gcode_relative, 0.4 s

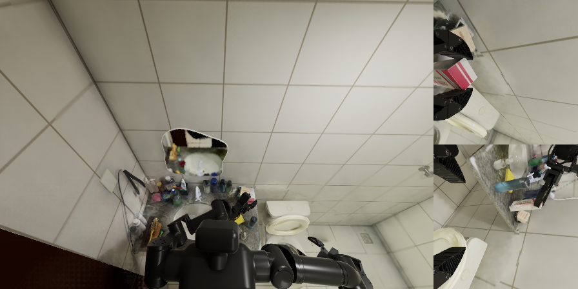R 173 -529 123, 70 56 -44, 62 -78 0, 105. L 438 -248 169, 61 -62 -48, -71 -70 0, 51. Camera -99 9 1309, 68 0 -73, 1 -100 1

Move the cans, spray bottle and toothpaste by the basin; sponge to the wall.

T2 G91 G1 X1.7 Y-3.0 Z-9.8 A-0.2 B0.2 C0.1 S10.1
